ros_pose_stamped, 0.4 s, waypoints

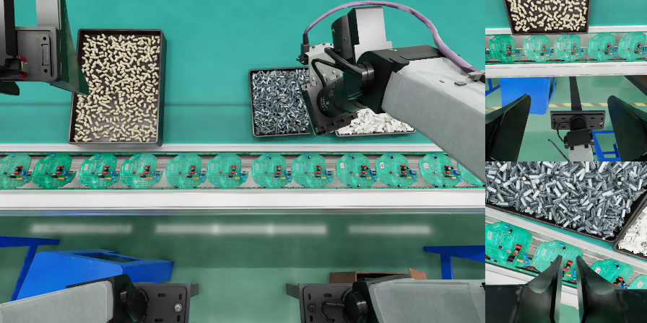R 343 -150 94, 42 15 -89, 36 -93 2, 15. L 271 250 308, 46 -2 -89, -1 -100 1, 87. Camera 55 6 558, 41 0 -91, 0 -100 0
right_pose: {position: {x: 0.3426, y: -0.1501, z: 0.0941}, orientation: {x: -0.956, y: -0.182, z: -0.228, w: 0.035}}
right_gripper: {position: 0.0146}
left_pose: {position: {x: 0.2715, y: 0.2503, z: 0.3075}, orientation: {x: 0.972, y: -0.005, z: 0.237, w: 0.007}}
left_gripper: {position: 0.0870}

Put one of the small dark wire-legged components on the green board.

right_pose: {position: {x: 0.4020, y: -0.1363, z: 0.1357}, orientation: {x: -0.972, y: -0.159, z: -0.167, w: 0.039}}
right_gripper: {position: 0.0158}
left_pose: {position: {x: 0.2714, y: 0.2503, z: 0.3076}, orientation: {x: 0.972, y: -0.005, z: 0.237, w: 0.007}}
